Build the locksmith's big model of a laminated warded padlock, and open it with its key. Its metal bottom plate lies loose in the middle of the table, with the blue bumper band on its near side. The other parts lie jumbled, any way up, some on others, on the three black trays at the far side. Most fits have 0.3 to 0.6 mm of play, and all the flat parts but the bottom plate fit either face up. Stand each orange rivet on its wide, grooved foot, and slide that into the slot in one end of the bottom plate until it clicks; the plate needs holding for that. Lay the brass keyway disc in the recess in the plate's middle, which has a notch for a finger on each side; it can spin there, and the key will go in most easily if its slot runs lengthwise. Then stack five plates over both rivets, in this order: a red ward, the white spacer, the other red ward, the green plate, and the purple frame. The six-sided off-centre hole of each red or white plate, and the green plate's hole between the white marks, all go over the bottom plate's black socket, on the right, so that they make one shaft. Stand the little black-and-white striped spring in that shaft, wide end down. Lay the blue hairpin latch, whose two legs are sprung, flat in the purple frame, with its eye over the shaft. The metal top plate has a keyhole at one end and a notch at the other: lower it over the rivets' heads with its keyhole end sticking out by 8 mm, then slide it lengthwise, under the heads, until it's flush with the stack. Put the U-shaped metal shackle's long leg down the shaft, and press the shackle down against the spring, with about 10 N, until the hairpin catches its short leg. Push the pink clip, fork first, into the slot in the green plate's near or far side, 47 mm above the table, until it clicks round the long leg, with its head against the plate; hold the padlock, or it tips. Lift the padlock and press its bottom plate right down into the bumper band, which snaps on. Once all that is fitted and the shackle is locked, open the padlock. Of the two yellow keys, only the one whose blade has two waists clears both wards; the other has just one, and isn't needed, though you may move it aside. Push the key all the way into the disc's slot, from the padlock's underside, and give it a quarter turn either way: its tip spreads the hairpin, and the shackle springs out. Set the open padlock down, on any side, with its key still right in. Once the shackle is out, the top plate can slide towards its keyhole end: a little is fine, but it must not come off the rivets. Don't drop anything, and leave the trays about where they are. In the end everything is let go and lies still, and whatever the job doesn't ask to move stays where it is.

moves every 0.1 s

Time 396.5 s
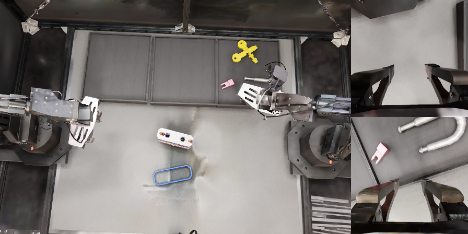C577 R560755324489595529412476542035 L435747294499600498474498403048

R506496515490520507500
R506496516490520507500
R506495516490519508500
R506495517491519508500
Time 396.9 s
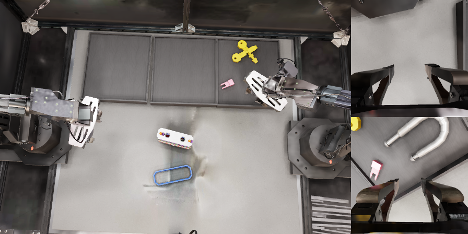C577 R564755328488597520427478565035 L435747294500600499474498403048

R506495516491520508500
R506496516491520509500
R506496517492519509500
R507496517492519509500
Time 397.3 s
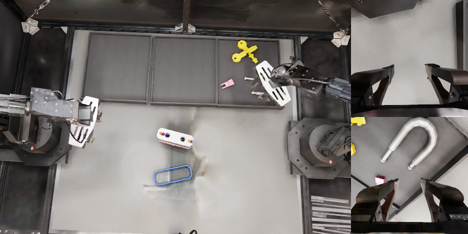C577 R568755332483598511447481583035 L435747294500600499474498403048

R507495518493519510500
R507495518493520510500
R507496518493520510500
R507496518493520510500
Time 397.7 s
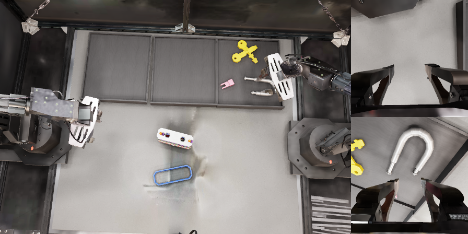C577 R572755337474596507471485594035 L435747294500600499474498403048

R508498518493520510500
R509500518493520510500
R510503517493519510500
R509504515493519509500
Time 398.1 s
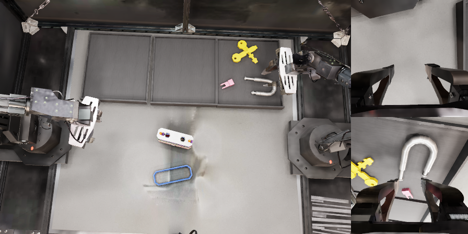C577 R576755342464593506495491600035 L435747294500600499474498403048

R507504509494513506500
R503507506496508504500
R502509504497505503500
R502510504498505502500
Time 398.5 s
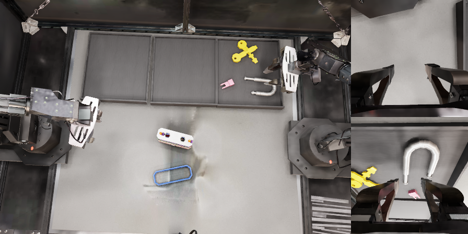C577 R577757344460591505506497600035 L435747294500600499474498403048

R503510504498505501500
R503510504498504501500
R502509504498504502500
R503508504498504502500
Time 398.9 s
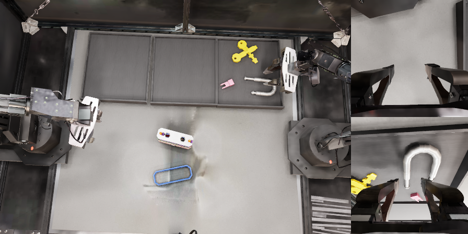C577 R578760345458591504510500600035 L435747294500600499474498403048

R502505503499503501500
R502503502
R501502502
R501502502
R501502501
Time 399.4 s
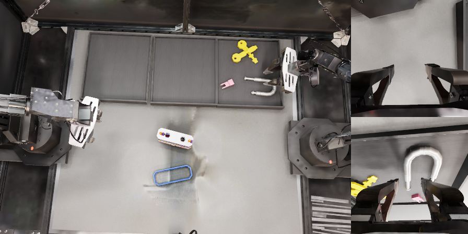C577 R578761345458590504511501599035 L435747294500600499474498403048

R501501502
hold
hold
hold
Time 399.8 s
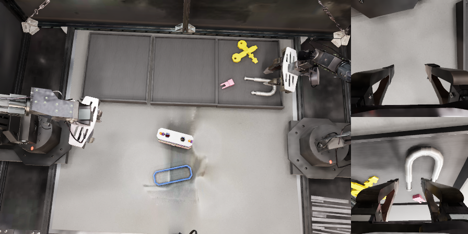C577 R578761345458590505512500599035 L435747294500600499474498403048

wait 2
R500506500
R500510499
R500511498
R500509498
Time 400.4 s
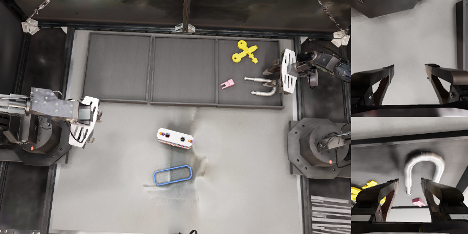C577 R578764345458590505512500599035 L435747294500600499474498403049

R499508500
R500508500
R499505500
R500505499
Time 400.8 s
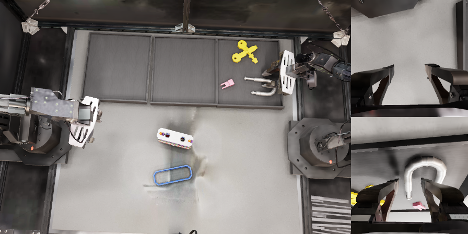C577 R578766345458590505512500599035 L435747294500600499474498403049

R499505499
R500505498
R500504499
hold
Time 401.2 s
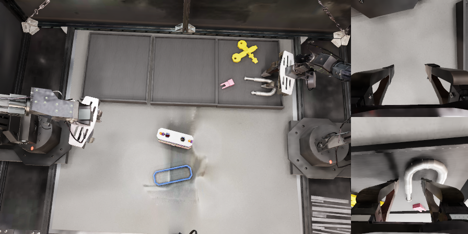C577 R578768345457590505512500599035 L435747294500600499474498403049

R500502499
hold
R500502499
R500502498
R500502499
R500502499
R501502499
R500501499500500499465
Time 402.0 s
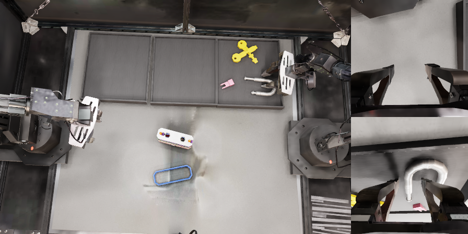C577 R578768345457590505512500599029 L435747294500600499474498403049

R500500499500500499465
R500500500500500499478
R500500500500499500489
R500500500500499500489
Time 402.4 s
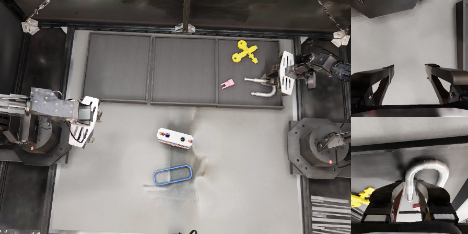C577 R578768345458590505512500599012 L435747294500600499474498403049

R500500500500499500489
R500475500
R501451501
R499436503504498501490
R500436504506496501490
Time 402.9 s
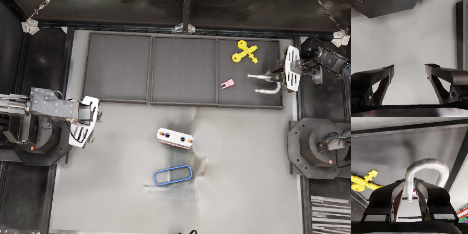C577 R578753344457590504511501599012 L435747294500600499474498403049

R499449504510490502490
R499461503513485503490
R499468505516483504490
R498469505516484505490
